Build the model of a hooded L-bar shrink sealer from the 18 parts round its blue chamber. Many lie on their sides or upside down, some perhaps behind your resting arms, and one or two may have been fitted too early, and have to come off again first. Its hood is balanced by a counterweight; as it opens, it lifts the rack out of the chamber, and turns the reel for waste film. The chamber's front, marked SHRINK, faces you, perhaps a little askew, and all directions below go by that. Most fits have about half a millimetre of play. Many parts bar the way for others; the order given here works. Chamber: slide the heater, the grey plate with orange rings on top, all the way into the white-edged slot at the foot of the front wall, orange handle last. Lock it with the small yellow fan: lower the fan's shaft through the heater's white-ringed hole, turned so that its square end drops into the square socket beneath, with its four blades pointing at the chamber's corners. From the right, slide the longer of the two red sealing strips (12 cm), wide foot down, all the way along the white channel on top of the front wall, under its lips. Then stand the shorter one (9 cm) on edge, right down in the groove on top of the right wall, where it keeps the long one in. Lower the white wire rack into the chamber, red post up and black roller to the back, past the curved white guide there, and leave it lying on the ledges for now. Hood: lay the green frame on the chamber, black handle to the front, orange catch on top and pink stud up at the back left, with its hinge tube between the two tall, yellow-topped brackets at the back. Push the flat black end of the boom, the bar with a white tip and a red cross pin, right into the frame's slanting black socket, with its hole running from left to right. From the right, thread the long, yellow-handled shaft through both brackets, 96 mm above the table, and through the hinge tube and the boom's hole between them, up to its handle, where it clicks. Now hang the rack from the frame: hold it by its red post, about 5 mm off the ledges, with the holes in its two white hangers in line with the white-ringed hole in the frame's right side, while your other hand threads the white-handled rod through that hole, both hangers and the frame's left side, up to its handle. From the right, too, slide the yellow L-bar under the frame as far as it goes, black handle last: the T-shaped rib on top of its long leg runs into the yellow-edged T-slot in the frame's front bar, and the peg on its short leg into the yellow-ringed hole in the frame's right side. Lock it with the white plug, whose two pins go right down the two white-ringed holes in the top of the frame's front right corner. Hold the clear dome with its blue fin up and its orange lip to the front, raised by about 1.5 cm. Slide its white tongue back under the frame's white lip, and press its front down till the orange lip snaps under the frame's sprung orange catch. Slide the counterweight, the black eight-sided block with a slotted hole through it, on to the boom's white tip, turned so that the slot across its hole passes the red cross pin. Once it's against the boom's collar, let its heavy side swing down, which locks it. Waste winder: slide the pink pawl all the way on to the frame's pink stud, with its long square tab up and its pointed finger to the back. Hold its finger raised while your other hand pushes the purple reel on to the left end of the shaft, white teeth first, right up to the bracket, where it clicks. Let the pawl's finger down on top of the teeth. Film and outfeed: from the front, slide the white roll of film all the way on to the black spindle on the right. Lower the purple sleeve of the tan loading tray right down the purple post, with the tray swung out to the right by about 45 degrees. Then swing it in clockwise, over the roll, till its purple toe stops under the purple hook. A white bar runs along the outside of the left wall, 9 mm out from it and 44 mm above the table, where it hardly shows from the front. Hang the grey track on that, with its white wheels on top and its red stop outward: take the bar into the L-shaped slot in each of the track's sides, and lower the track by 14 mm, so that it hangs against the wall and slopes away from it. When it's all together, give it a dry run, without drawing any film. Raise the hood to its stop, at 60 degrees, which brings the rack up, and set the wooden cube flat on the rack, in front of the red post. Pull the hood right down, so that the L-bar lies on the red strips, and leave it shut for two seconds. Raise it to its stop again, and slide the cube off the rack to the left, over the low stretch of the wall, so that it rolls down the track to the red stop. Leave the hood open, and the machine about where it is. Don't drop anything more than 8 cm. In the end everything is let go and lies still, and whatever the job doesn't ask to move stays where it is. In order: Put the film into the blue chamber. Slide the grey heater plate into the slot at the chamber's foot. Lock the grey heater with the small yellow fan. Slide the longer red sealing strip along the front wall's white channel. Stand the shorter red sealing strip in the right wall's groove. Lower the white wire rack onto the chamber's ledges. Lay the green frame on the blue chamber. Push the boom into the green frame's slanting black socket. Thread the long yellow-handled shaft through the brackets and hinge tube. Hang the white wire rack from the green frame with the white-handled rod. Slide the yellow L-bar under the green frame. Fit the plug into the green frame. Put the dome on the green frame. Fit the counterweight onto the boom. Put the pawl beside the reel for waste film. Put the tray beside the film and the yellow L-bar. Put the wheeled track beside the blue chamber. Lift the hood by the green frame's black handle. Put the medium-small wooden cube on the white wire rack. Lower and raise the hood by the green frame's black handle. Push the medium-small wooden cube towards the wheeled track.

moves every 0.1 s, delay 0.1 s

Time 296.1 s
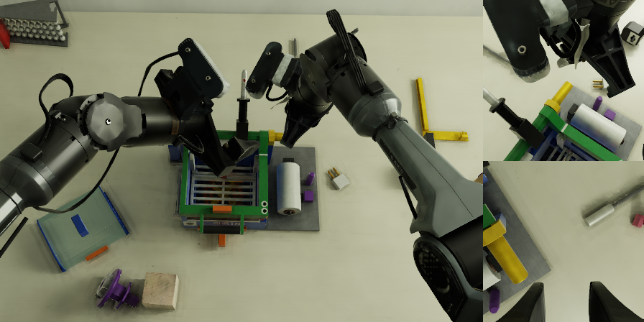C565 R535673356503595530554473580028 L505649336565564541555498416099

R505503519501525510500
R505504520501525510500
R503506521501525510500
R501508522501525511500
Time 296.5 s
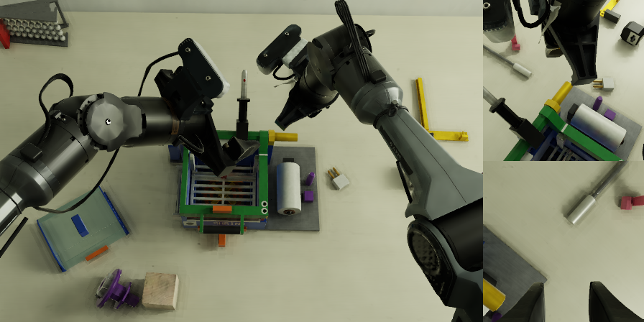C565 R538676362504596528578479559028 L505649336565564541555498416099

R499510523501525511500
R497512523502525512500
R496515522502524512505
R494517522502524512505
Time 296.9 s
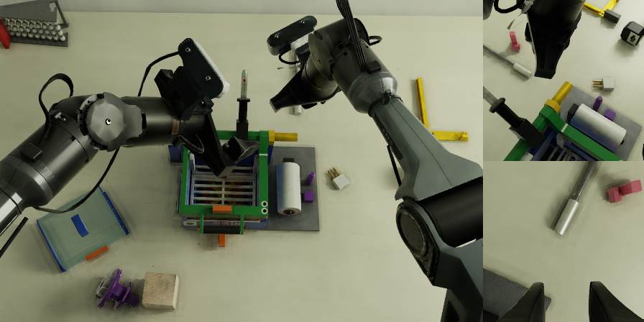C565 R539683367503596526592487536031 L505649336565564541555498416099

R494518520501523511500
R495516518501521509500
R495513515501518508500
R495510513501514507500
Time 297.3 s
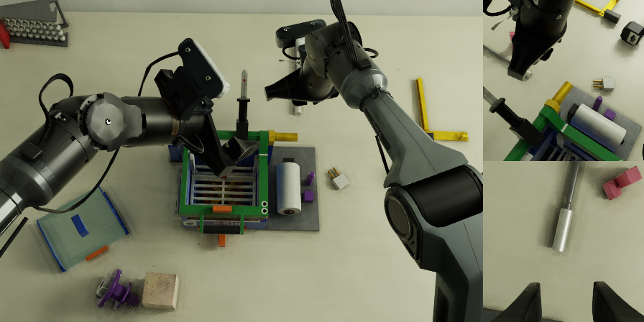C565 R539690370503597524598493517033 L505649336565564541555498416099

R496506511502511506500
R496504510502509505500
R496503510502508505500
R496503510502508505500
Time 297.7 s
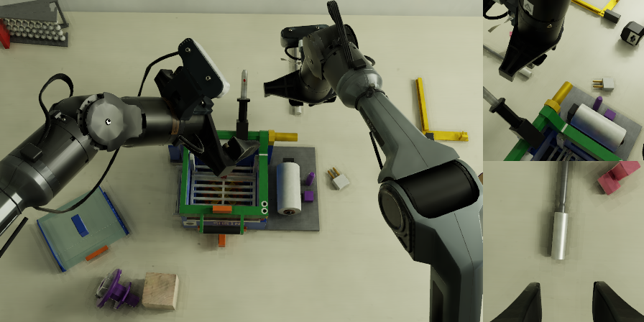C565 R540694371503598522600496505033 L505649336565564541555498416099

R496503509502507504500
R496502509502507504500
R496499508502505504500
R496496508503503503500
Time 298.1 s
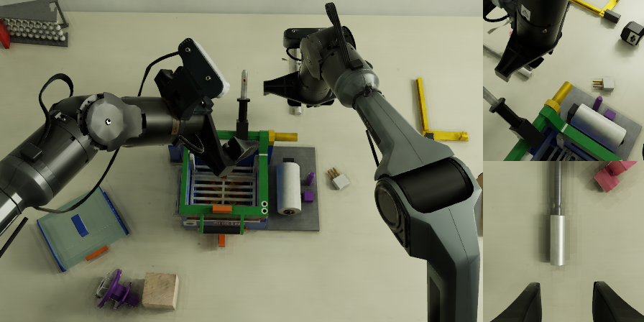C565 R540697371503598520600497500033 L505649336565564541555498416099

R496495507503502503500
R495495506503501503500
R495495506503501503500
R495494507503501503500
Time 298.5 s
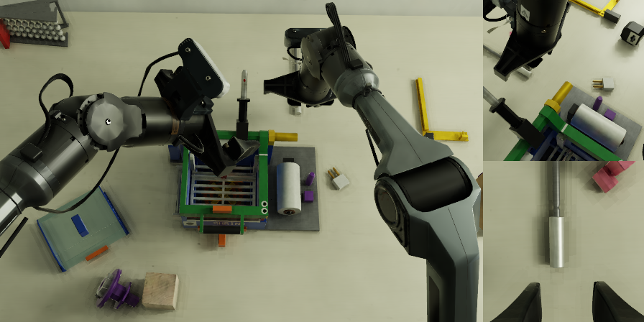C565 R540696372502598521600498499033 L505649336565564541555498416099

R496495506503501502500
R498496504
R499499502
hold
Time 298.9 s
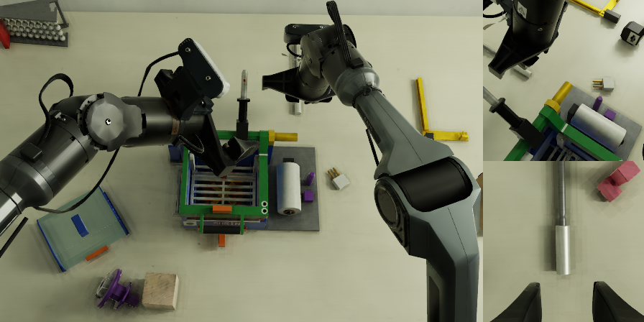C565 R539696373501597523600500498033 L505649336565564541555498416099

hold
hold
R500507502
R500515504
R500526506
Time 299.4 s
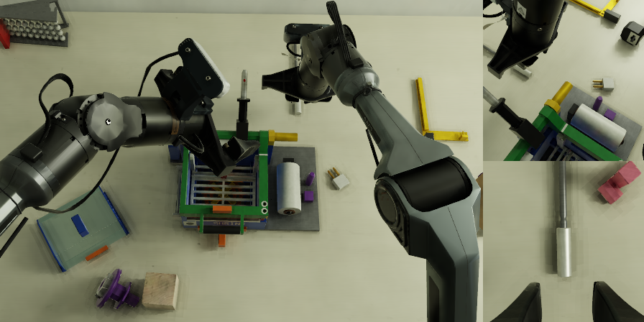C565 R538697374500597524600500498033 L505649336565564541555498416099

R501534507
R502532506
R502528504
R502522503
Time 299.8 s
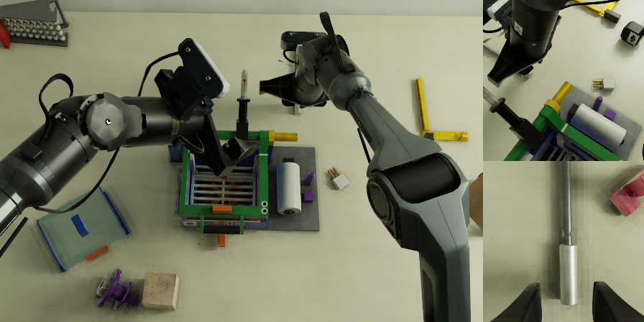C565 R538706376500597524600500498033 L505649336565564541555498416099

R502518503
R502511502500499499487
R502505502500499499487
R502502501500499499493
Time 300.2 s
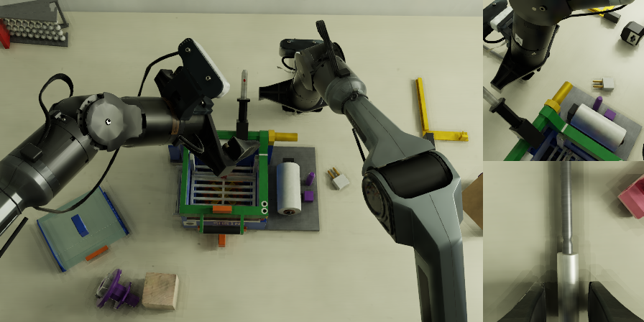C565 R538710377500597523600500498021 L505649336565564541555498416099

R502501500
R502501500
R502501500
R502501500500500499489
R501501500500500499489
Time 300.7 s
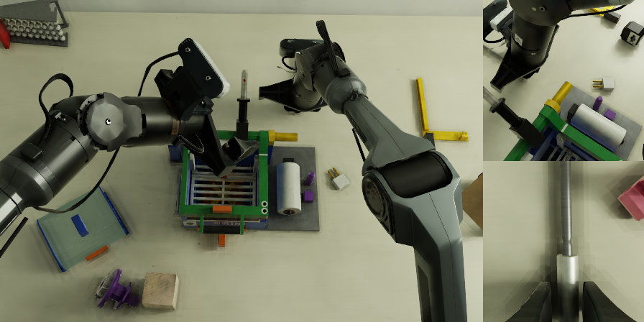C565 R538710377500597523600500498015 L505649336565564541555498416099

R501501500500500499495
hold
hold
hold
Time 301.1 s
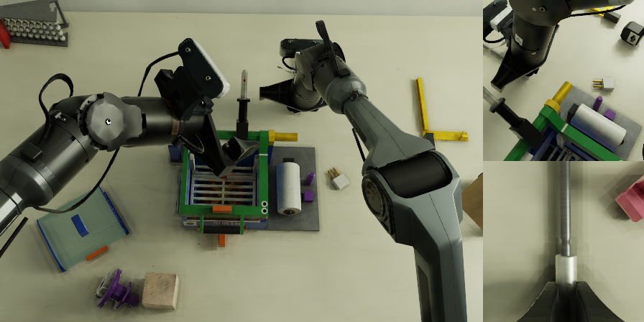C565 R539710377501597524600500498012 L505649336565564541555498416099

R500500499500500500488
R500500499500500500488
R500500499500500500489
R499501499500500500489
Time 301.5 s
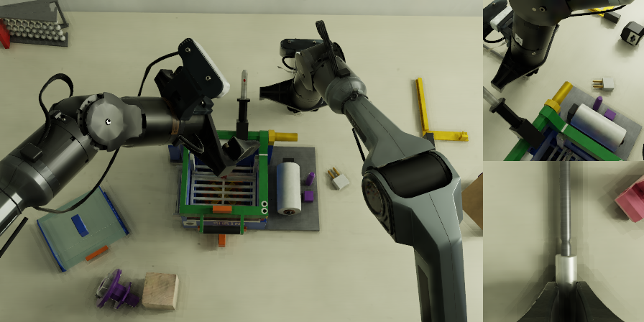C565 R539710377501597524600499498012 L505649336565564541555498416099

R499500500500500500489
R499491499
R499481498
R500469498
R499457499
R498462500
R498473500
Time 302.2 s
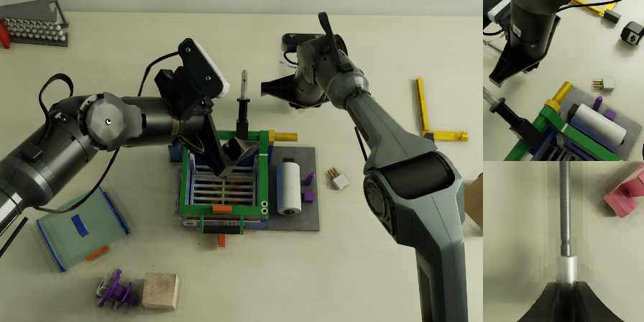C565 R539703377502597523600499497012 L505649336565564541555498416099

R498485499
R498491499
R498491499
R497490499
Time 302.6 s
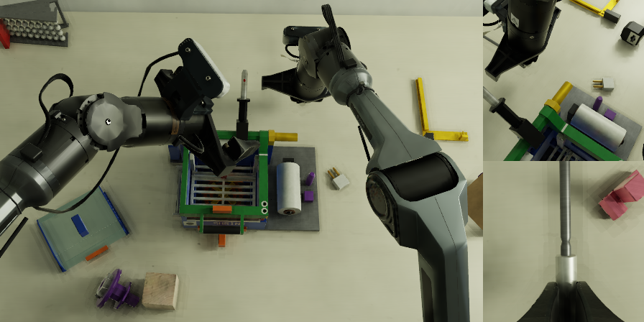C565 R539701377502597523600498497012 L505649336565564541555498416099

R498491500
R497493500
R498496500
hold
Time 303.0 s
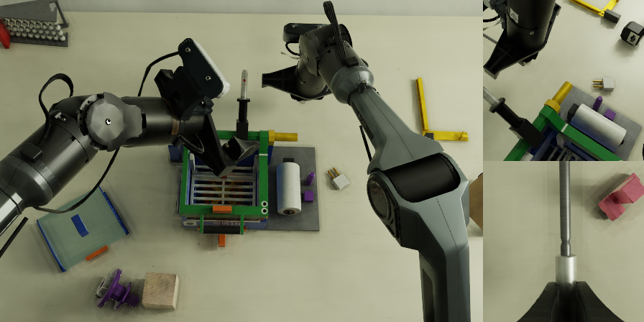C565 R539699377501597523600499497012 L505649336565564541555498416099

hold
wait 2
R498494496499496502490
R496487492499492503490
R492475484499485505490
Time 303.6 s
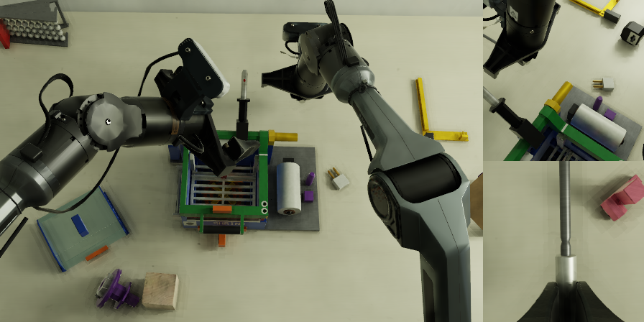C565 R538697376499597524600501501012 L505649336565564541555498416099

R492468477499481507490
R494466472499478508490
R496466469499477508490
R502470466500477507490
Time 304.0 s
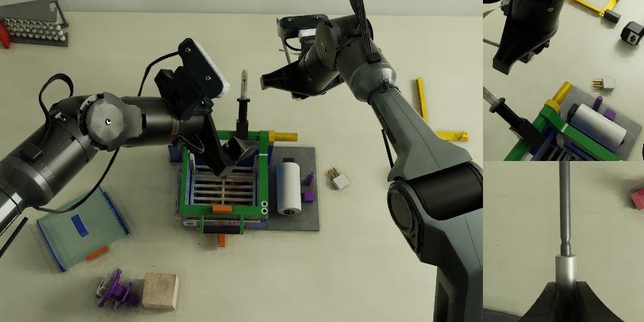C565 R534683368483596522595511528012 L505649336565564541555498416099

R506474463501476506490
R514482461502478504490
R520488462502481503490
R522493465502484502490
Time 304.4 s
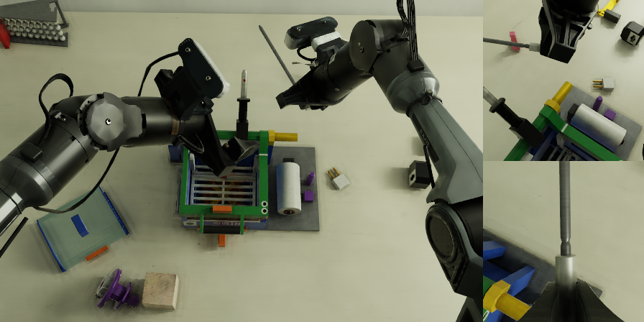C565 R538675354473595517585515551012 L505649336565564541555498416099

R526496469504485500490
R528498471505486498490
R530499471505486496490
R522500482504491497490
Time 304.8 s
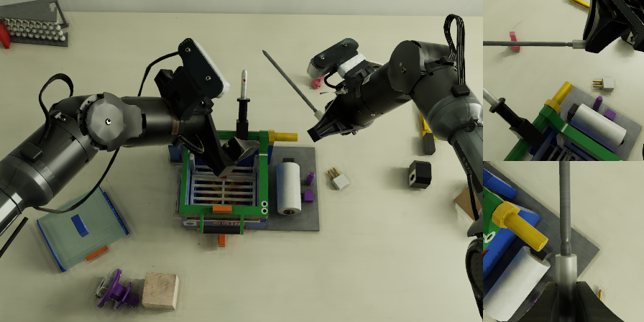C565 R546672344472594516575511565012 L505649336565564541555498416099

R524498483505489496490
R528496481506486494490
R524497484505488494490
R524493486506486493490
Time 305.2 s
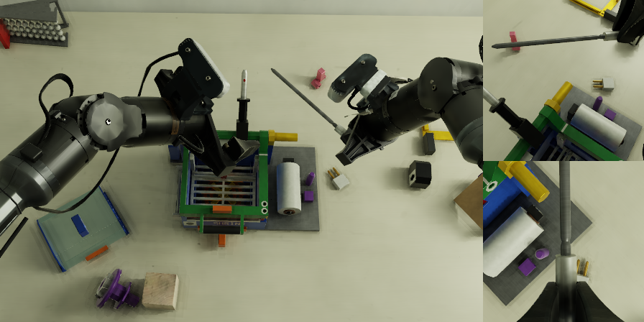C565 R552669339473594519566504575012 L505649336565564541555498416099

R525490486507484491490
R526486488509481489490
R525483491510480488490
R522482496510480488490
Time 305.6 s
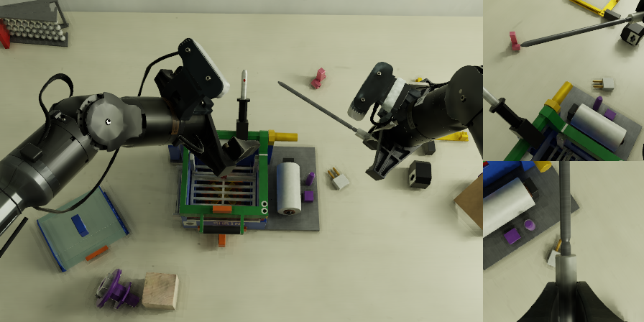C565 R560662336478594526547487587012 L505649336565564541555498416099

R520482500510480489490
R517484505510480489490
R514485509510480489490
R510501515509480491490
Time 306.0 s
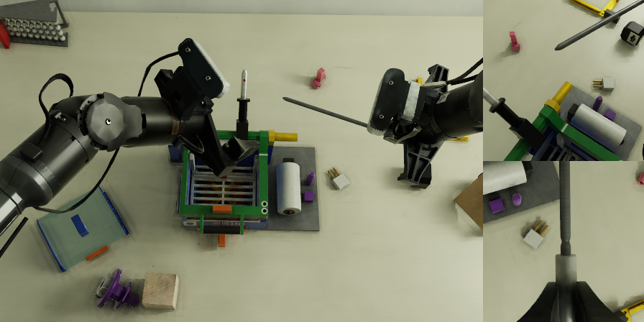C565 R563657337482593531526474593012 L505649336565564541555498416099

R508515519508479492490
R506532519504484495490
R503545516500489498490
R502553512497494500490
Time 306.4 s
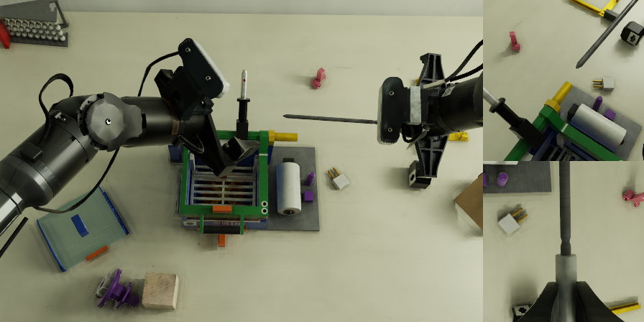C565 R565664341481592533503467594012 L505649336565564541555498416099

R502543509497497500490
R503542506497499501490
R503543503497500501490
R504545501496501501490
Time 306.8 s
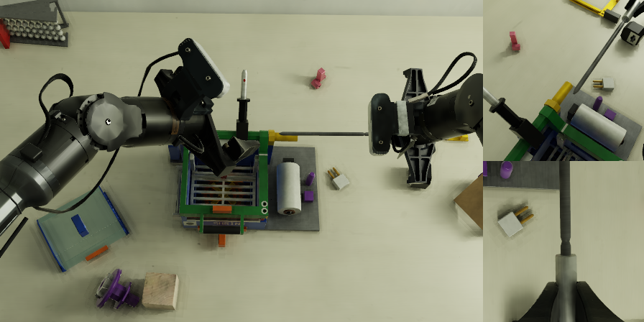C565 R565674343479593531500469595012 L505649336565564541555498416099

R504541499496501501490
R503531500497502501490
R501526500497502501490
R499524499498502501490
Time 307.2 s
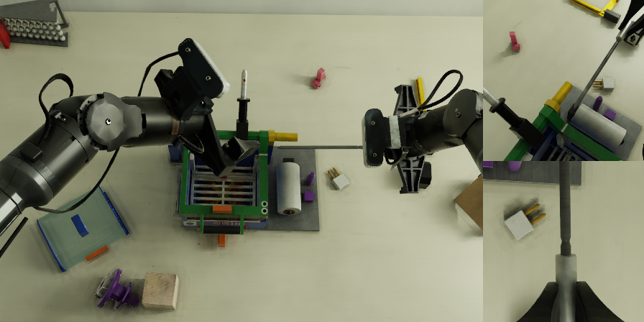C565 R565682342479594528500471596012 L505649336565564541555498416099

R498523498497502501490
R498522498497502501490
R498520498497501500490
R498519498
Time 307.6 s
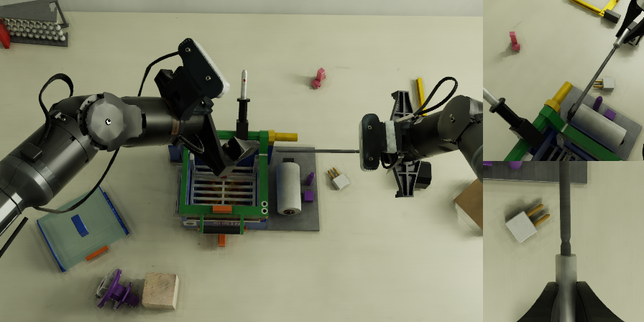C565 R565686342478594528501472596012 L505649336565564541555498416099

R497519497
R496519497
R497517497
R498514498
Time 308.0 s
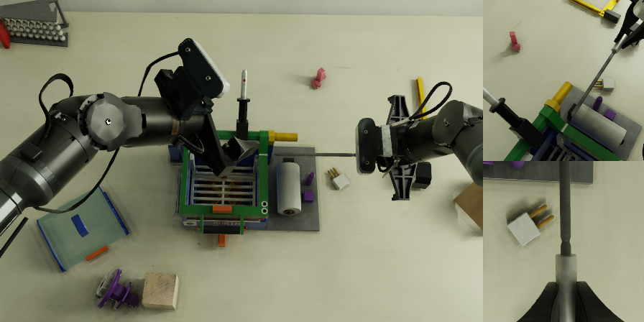C565 R564689342479594527501472596012 L505649336565564541555498416099

R499512498
R499511498
R499511498
R499511498497501501490
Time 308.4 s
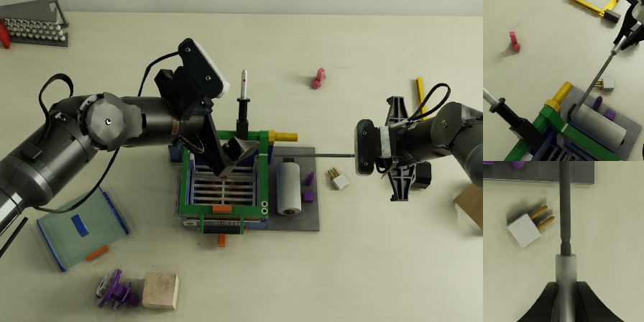C565 R564690342479594527501473596012 L505649336565564541555498416099

R499509498
R499505499
R500502499
hold
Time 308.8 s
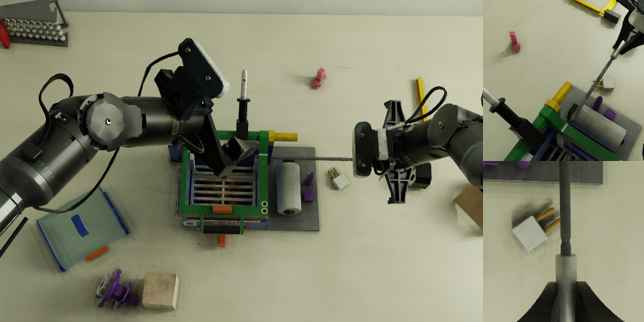C565 R564692341478594525502474597012 L505649336565564541555498416099

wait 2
R499500500500500500506
R498500500500500501500
R495500500
R493500500
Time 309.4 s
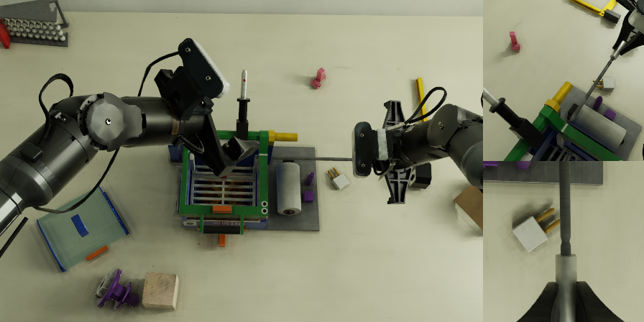C565 R563692341478594526502474597012 L505649336565564541555498416099

R493500500
R494500499
R495499499
R496499499
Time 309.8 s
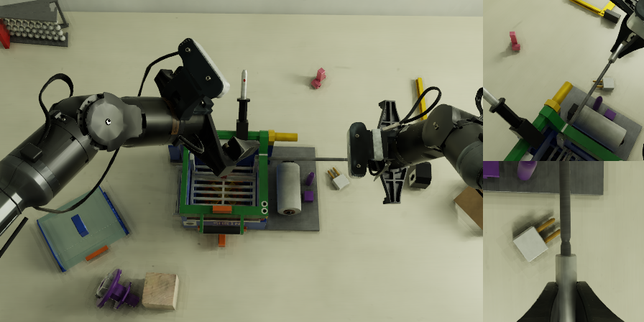C565 R561692341477594526501474597012 L505649336565564541555498416099

R495499499
R494499499
R495499499
R498499499
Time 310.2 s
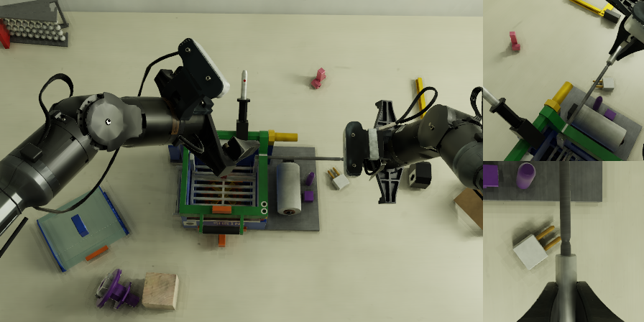C565 R559692341477594526502474597012 L505649336565564541555498416099

hold
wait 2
L500502501497498499500
L499504502494495498500
L498506503489491496500
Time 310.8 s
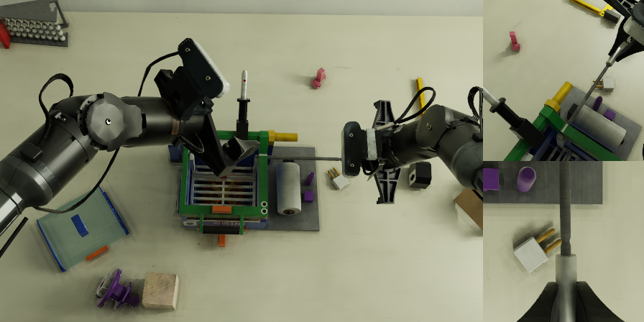C565 R559692341477594526502474597012 L505649336565564541557494418099

L498509503484488494500
L498511503481486494500
L498512503480486493500
L498511504480486494500
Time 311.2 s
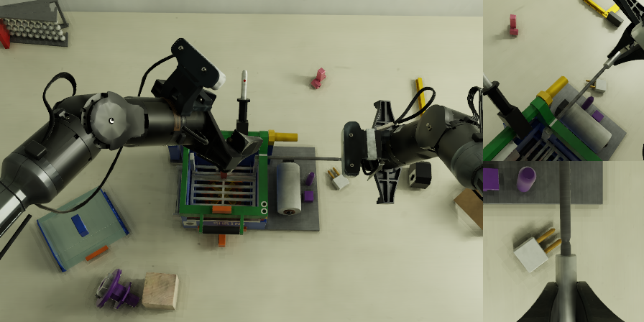C565 R559692341477594525502474597012 L504653336564567538567476430099

L497511504480486494500
L497511504480485494500
L496511504481485494500
L496511504481484494500
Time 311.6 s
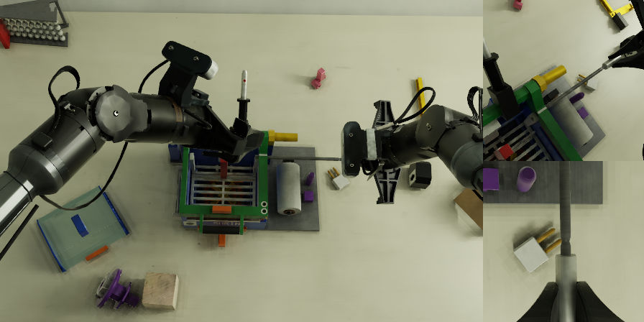C565 R559692341477594526502474597012 L504656336562571534575458449099

L496511504481484495500
L496511504481484495490
L495511504481484495490
L495511504481484495489
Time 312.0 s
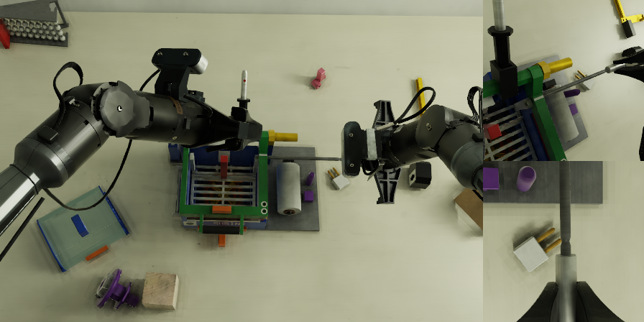C565 R559692341477594526502474597012 L503659337561574530579445473088

L495510504481484496493
L495511503481484496490
L495511503481484496493
L495511503481484496491
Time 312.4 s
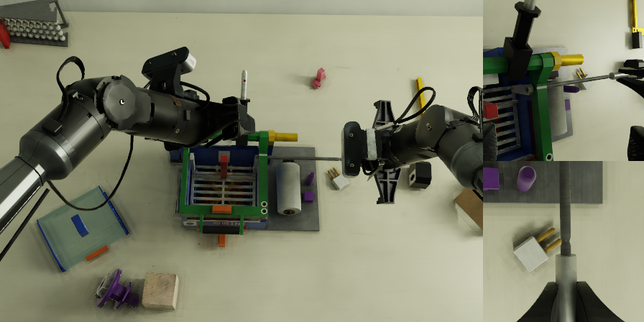C565 R559692341477594526502474597012 L502662337559576526580440496078

L495511503481484497493
L495510503481483497490
L495510503482483497493
L494510503482483497490
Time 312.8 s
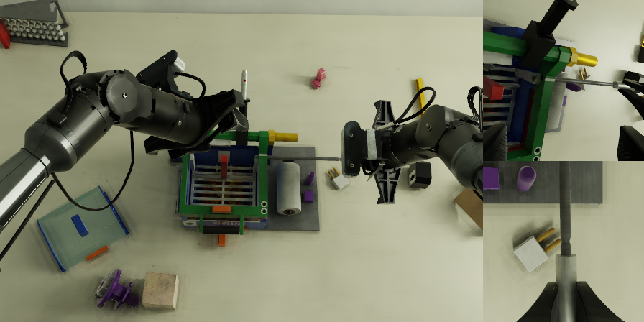C565 R559692341477594526502474597012 L501665337558579521575439524065

L494511502482483497493
L494511502482483498490
L494511502482483498493
L494510503482482499490
